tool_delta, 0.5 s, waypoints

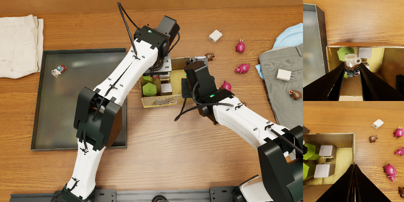R 137 809 372, -4 75 66, 100 -1 7, 4. L 4 799 403, 0 99 17, 100 -1 8, 35. Camera 898, -1 94 34, 100 1 0

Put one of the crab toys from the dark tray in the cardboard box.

R500500500500500500496 L500486532507499499465
